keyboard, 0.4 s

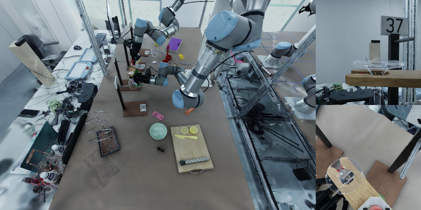R -193 711 982, -27 94 -20, -60 0 80, 27. L -215 811 897, -99 0 17, 17 0 99, 10. Camera 996, 2 80 59, 100 -2 0

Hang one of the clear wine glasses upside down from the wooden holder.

R> x27 L> z29
